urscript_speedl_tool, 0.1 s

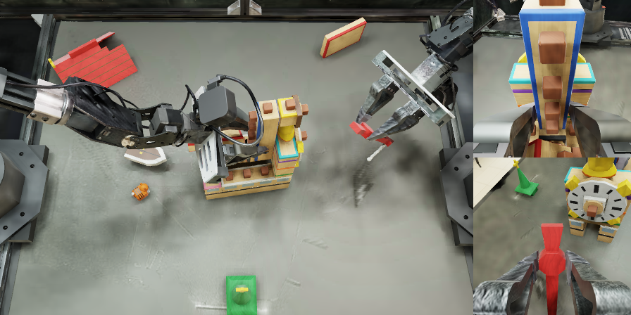R 213 676 332, -61 62 -49, -49 19 85, 26. L 38 700 325, 89 44 13, 15 0 -99, 31. Camera 839, 0 92 38, 100 0 0

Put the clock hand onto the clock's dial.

speedl(in_tool([0.043, -0.029, 0.022, 0.07, 0.43, 0.57]), a=5) # right
rq_move(255) # right
speedl(in_tool([0.000, 0.000, 0.000, 0.00, 0.00, 0.00]), a=5) # left
rq_move(255) # left
